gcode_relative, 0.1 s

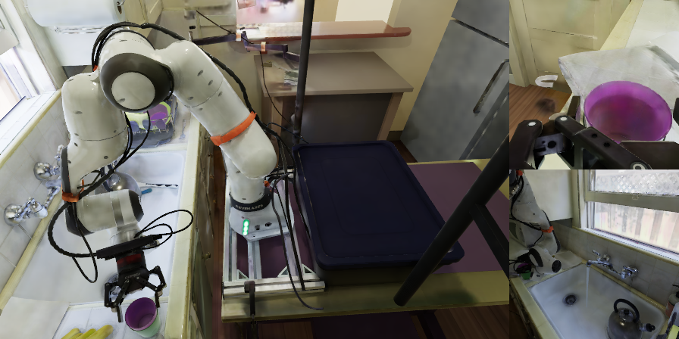R 280 324 95, -32 90 -30, 94 34 1, 89. Camera 4 626 862, -4 -74 -67, -100 5 0

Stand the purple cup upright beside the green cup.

G4 P0
